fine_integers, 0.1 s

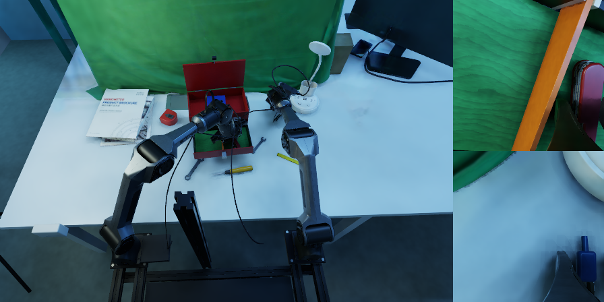R 590 -301 13, 39 -31 -87, -63 -78 0, 33. L 383 -57 92, 20 -19 -96, 42 -87 26, 29. Camera -199 -25 914, 54 -1 -84, -2 -100 0
58965,-30104,1263,27142,-9625,7240,3341,38320,-5750,9178,28186,6623,2230,2935

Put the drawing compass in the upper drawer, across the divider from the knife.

58792,-30007,947,27189,-9604,7102,3216,38359,-5613,9148,28214,6691,2286,3006
